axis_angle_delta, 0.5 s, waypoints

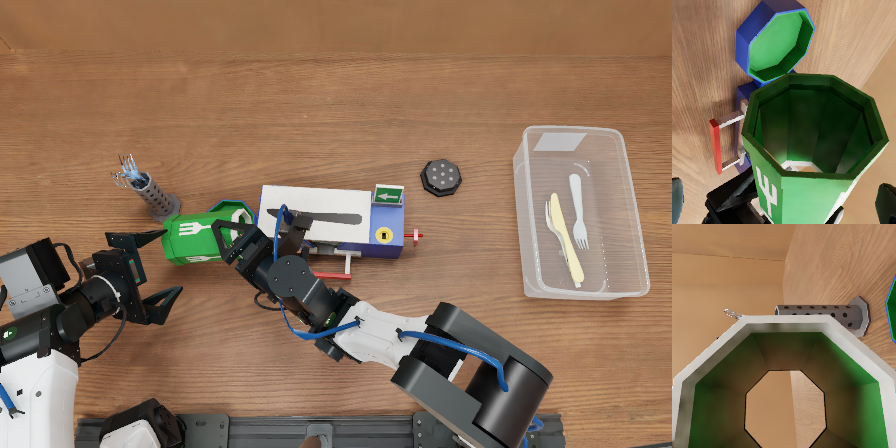R 298 143 154, 62 76 -19, -8 -19 -98, 72. L 253 231 166, 60 -49 -63, 77 15 62, 93. Camera 53 -32 861, 35 1 -94, -1 -100 -1

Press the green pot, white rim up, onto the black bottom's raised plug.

right position: 5.1 -4.5 3.5; rotation: -0.73 -0.57 0.37 2.5; gripper: 3.1
left position: -0.5 1.8 3.0; rotation: 0.71 -0.53 -0.47 14.8; gripper: 9.2
